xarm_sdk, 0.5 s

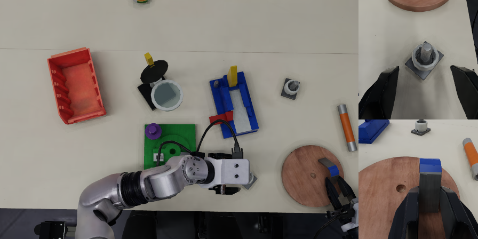R 189 -320 32, 91 30 -28, 31 -95 -1, 20. L 196 -96 48, -2 -72 -70, -100 2 1, 55. Camera 146 33 851, 21 0 -98, 2 -100 0
right.set_servo_cartesian([188.6, -319.9, 31.6, -177.6, -73.4, 15.7])
right.set_gripper_position(203)
left.set_servo_cartesian([196.0, -96.0, 48.1, 179.2, -45.9, -90.3])
left.set_gripper_position(563)

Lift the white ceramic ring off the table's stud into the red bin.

right.set_servo_cartesian([187.7, -320.6, 31.6, -177.4, -73.3, 15.4])
right.set_gripper_position(77)
left.set_servo_cartesian([193.7, -110.6, 34.6, 178.6, -46.1, -90.4])
left.set_gripper_position(573)
